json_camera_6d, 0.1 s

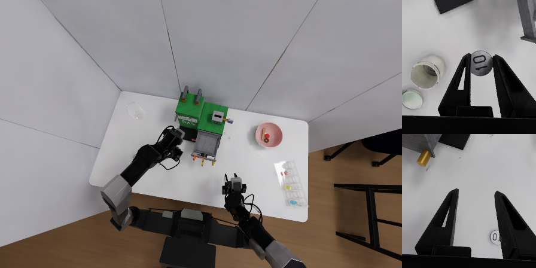R 142 202 791, -5 -64 77, 100 -7 1, 38. L -118 68 791, 21 -3 98, 82 55 -16, 27. Camera 952, 0 -27 -96
{"right": {"position": [0.142, 0.202, 0.791], "rotation": [-0.049, -0.766, -0.641, 0.997, -0.071, 0.009], "gripper": 0.038}, "left": {"position": [-0.118, 0.068, 0.791], "rotation": [0.529, -0.836, -0.145, 0.822, 0.547, -0.159], "gripper": 0.027}}

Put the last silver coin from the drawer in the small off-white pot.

{"right": {"position": [0.142, 0.203, 0.791], "rotation": [-0.049, -0.765, -0.642, 0.997, -0.072, 0.010], "gripper": 0.038}, "left": {"position": [-0.154, 0.076, 0.795], "rotation": [0.489, -0.868, -0.081, 0.856, 0.496, -0.148], "gripper": 0.015}}
